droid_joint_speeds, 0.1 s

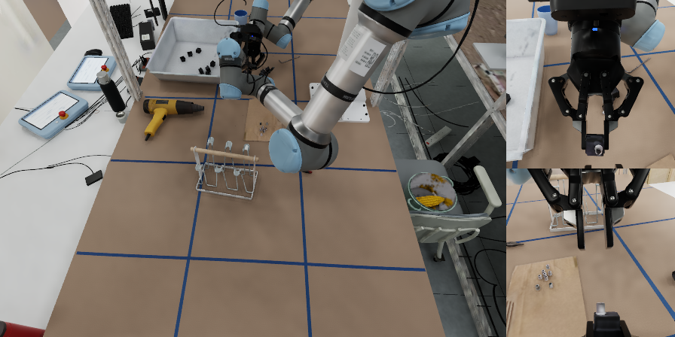R joints 31 -63 84 -12 110 14, 439 -41 145, 17 80 -58, 97 -24 -4, 27. L joints -41 -128 -85 -147 -138 10, 448 27 209, -13 -68 -72, -98 20 -1, 24. Camera 377 1111 1000, 2 -57 -82, -100 -3 0

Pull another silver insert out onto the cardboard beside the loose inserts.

[0.02, 0.01, -0.01, -0.01, 0.04, 0.01, 1.00, 0.00, 0.01, -0.01, 0.00, 0.00, 0.00, 0.74]
